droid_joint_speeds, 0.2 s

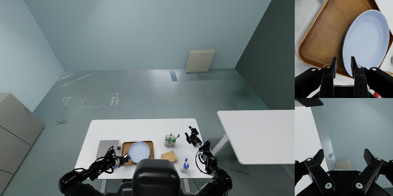R joints 38 -40 21 49 -1 26 28, 552 -349 189, 94 33 -9, 18 -25 95, 88. L joints -40 51 -14 -103 23 2 25, 338 182 64, 37 -44 -82, 52 -63 58, 30. Camera -54 -2 1239, 69 1 -72, 0 -100 -2

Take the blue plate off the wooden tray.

[0.00, 0.00, 0.00, 0.00, 0.00, 0.00, 0.00, 0.00, -0.03, -0.24, 0.05, 0.23, 0.06, -0.02, 0.02, 0.74]
